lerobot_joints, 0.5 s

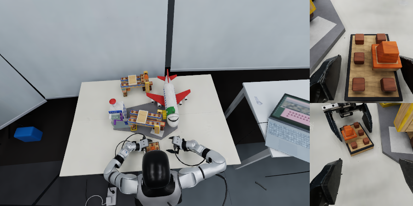R joints -41 -83 65 -15 56 -10 28, 241 -94 75, 28 82 -50, 95 -33 0, 78. L joints -36 49 -45 5 -29 4 -46, 253 22 20, 7 -87 -49, -100 -8 0, 78. Camera -83 6 1153, 52 -3 -85, -9 -100 -2
{"right_j1.pos": -40.6, "right_j2.pos": -82.7, "right_j3.pos": 65.4, "right_j4.pos": -14.7, "right_j5.pos": 56.4, "right_j6.pos": -10.1, "right_j7.pos": 27.7, "right_grip.pos": 98, "left_j1.pos": -35.6, "left_j2.pos": 48.8, "left_j3.pos": -44.9, "left_j4.pos": 4.6, "left_j5.pos": -28.5, "left_j6.pos": 4.1, "left_j7.pos": -45.8, "left_grip.pos": 98}

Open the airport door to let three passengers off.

{"right_j1.pos": -40.6, "right_j2.pos": -82.7, "right_j3.pos": 65.4, "right_j4.pos": -14.7, "right_j5.pos": 56.4, "right_j6.pos": -10.1, "right_j7.pos": 27.7, "right_grip.pos": 100, "left_j1.pos": -35.7, "left_j2.pos": 48.5, "left_j3.pos": -45.7, "left_j4.pos": 4.0, "left_j5.pos": -28.0, "left_j6.pos": 4.8, "left_j7.pos": -45.2, "left_grip.pos": 64}
